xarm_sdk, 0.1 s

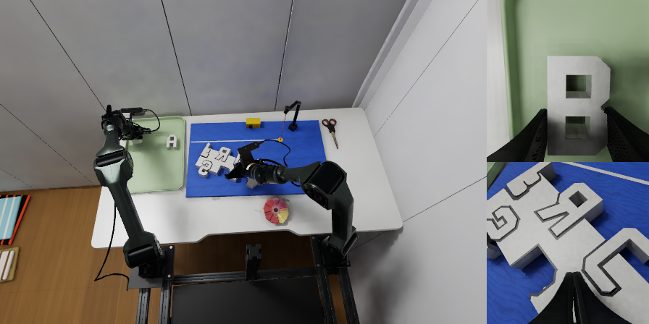R 342 12 76, 54 45 -72, 46 -86 -19, 0. L 532 444 42, 30 1 -95, 3 -100 0, 40. Camera -169 14 1057, 47 -3 -88, -6 -100 0
right.set_servo_cartesian([341.6, 12.0, 75.9, -164.8, -42.2, 17.9])
right.set_gripper_position(0)
left.set_servo_cartesian([532.0, 444.5, 41.9, 179.9, -17.4, 1.8])
left.set_gripper_position(343)

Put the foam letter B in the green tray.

right.set_servo_cartesian([344.8, 13.9, 73.4, -177.4, -47.5, 31.7])
left.set_servo_cartesian([530.4, 448.2, 33.0, 179.8, -17.3, 2.4])
left.set_gripper_position(159)
